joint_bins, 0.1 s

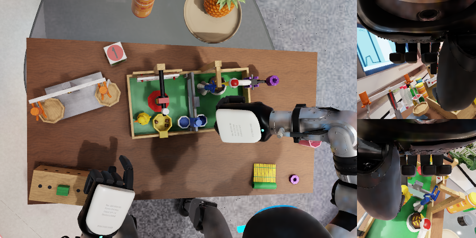R joints -116 -66 56 19 -83 -78 -19, 294 -73 289, 28 4 -96, 25 -97 3, 17, tips -30 -79 203, -27 -113 212, -11 -72 124, 12 -75 124, 33 -86 130. L joints -1 74 -48 -29 43 53 74, 180 195 316, 68 -12 -72, 60 -47 64, 32, tips 4 77 200, 4 127 207, 10 76 122, 32 81 120, 54 87 122. Camera 314 189 1016, -4 -18 -98, 3 -98 18

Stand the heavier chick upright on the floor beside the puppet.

133 125 129 127 127 136 125 17 128 128 128 128 128 128 128 128 128 128 128 128 128 128 128 128 128 128 128 128 128 128 75 128 128 128 128 128 128 128 128 128 128 128 128 128 128 128
